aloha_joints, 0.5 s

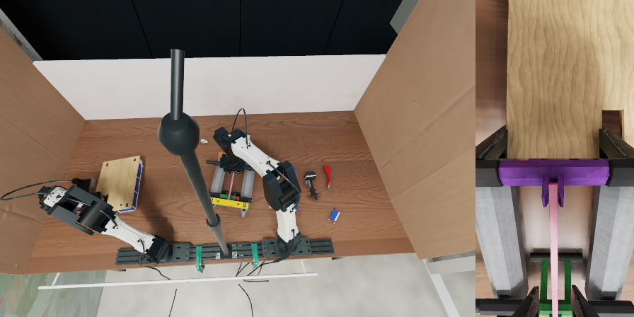R joints 34 111 96 -74 -1 45, 308 -41 134, 0 2 -100, -20 -98 -2, 23. L joints 64 115 78 -47 26 57, 237 567 54, 43 -10 -90, 6 -99 14, 58. Camera -149 -35 1010, 51 -3 -86, -5 -100 0
[1.116, 2.005, 1.368, -0.821, 0.450, 0.996, 0.61, 0.590, 1.944, 1.678, -1.288, -0.017, 0.793, 0.24]

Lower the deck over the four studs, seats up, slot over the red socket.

[1.109, 1.933, 1.465, -0.953, 0.451, 0.979, 0.17, 0.591, 1.832, 1.565, -1.206, -0.032, 0.717, 0.42]
